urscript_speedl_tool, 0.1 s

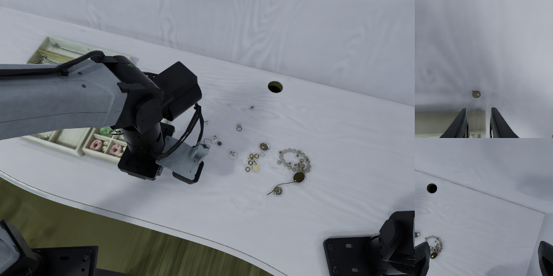R 372 261 327, -1 89 46, 100 -2 5, 98. L -87 530 211, 0 100 0, -29 0 -96, 22. Camera 567, 3 89 46, 100 -3 0

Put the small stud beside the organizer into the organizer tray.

speedl(in_tool([0.000, 0.000, 0.000, 0.00, 0.00, 0.00]), a=5) # right
rq_move(0) # right
speedl(in_tool([0.003, 0.002, 0.032, 0.00, 0.00, 0.00]), a=5) # left
rq_move(199) # left
